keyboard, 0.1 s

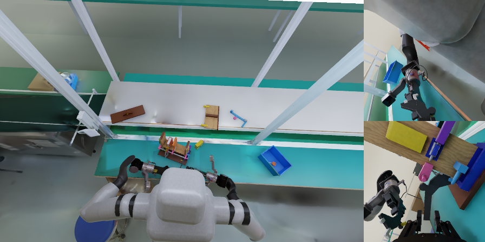R 64 1129 240, -94 0 35, 14 92 36, 22. L -46 1078 192, 93 32 -16, -35 78 -52, 14. Camera 1196, 1 87 49, 100 -2 0

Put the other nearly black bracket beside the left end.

R> d3 r16 s7 i5 q4 l5 x1 L> x14
